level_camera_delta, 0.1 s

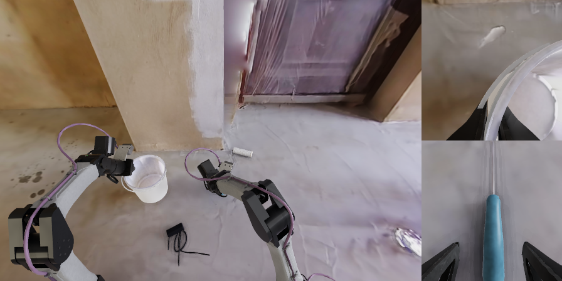R 49 825 521, 25 78 58, 93 -3 -38, 59. L -357 707 516, 17 84 52, 98 -12 -13, 9. Camera 878, -1 72 69, 100 2 0

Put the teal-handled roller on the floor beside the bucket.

R510526521501500501501 L437489517500493500491
